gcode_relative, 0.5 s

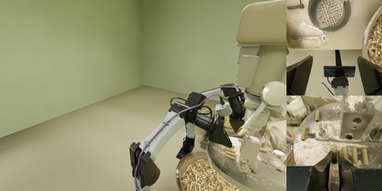R 239 -11 440, 97 9 -24, 10 -100 1, 9. L 271 362 320, 48 -1 -88, 1 -100 2, 87. Camera 215 -546 799, -55 75 -36, 80 59 0

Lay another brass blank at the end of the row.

T1 G91 G1 X0.3 Y1.0 Z-0.5 A0.0 B0.1 C0.3 S0.0
